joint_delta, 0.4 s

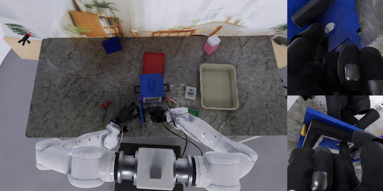R joints -76 -52 34 -110 81 36 -33, 319 46 102, 35 94 0, 4 -2 100, 15, tips -5 -132 208, 1 -147 195, -25 -123 111, 3 -113 108, 6 -116 93. L joints 76 -36 -9 -98 2 -9 54, 312 73 91, 10 -99 2, 99 10 -10, 0, tips 32 150 187, 32 149 173, -4 137 98, 19 125 96, 23 129 78. Camera -14 32 1277, 34 2 -94, 4 -100 0

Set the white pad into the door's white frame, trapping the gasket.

R500516506500502501517504t500500500i500501499 Lt500500500i500500500m500500500l500500500
